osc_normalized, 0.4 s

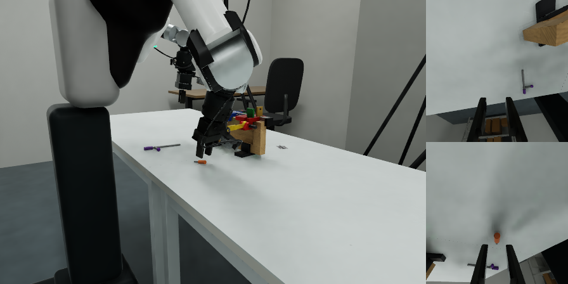R 180 -53 44, -6 16 -98, -94 -35 0, 30. L 277 314 171, 5 -3 -100, -24 -97 2, 27. Camera -296 -916 328, 49 83 -25, 86 -51 0

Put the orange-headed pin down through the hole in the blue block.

[-0.003, 0.006, -0.148, -0.002, 0.003, -0.001, -0.20, 0.000, 0.000, 0.000, 0.000, 0.000, 0.000, -0.05]
